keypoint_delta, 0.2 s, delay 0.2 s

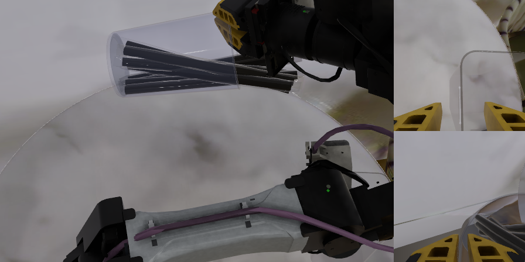R 33 470 479, -75 33 57, 23 94 -24, 8. L 197 718 340, 18 79 59, 98 -19 -5, 37. Camera 897, 0 84 55, 100 0 0

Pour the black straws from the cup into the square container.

R500500500502507498498493502 L509511506493503501483496502
